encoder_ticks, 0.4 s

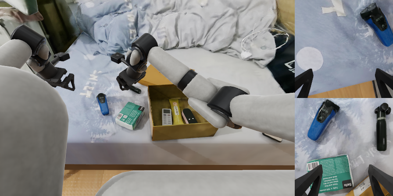R joints -38 -10 -39 -81 12 79 -18, 565 147 175, 27 38 -88, 81 -59 0, 66. L joints -32 57 -13 -94 21 79 -45, 539 418 185, 25 -8 -97, -26 -97 1, 89. Torso joints 405. Base. Camera 65 59 602, 70 0 -72, 0 -100 0
1619,1939,1601,1122,2184,2946,1848,66,1682,2695,1895,979,2286,2944,1537,89,405,0,0,2048

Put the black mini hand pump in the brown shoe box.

1619,1939,1601,1122,2184,2946,1848,65,1682,2695,1895,979,2286,2944,1537,89,405,19,1,2048
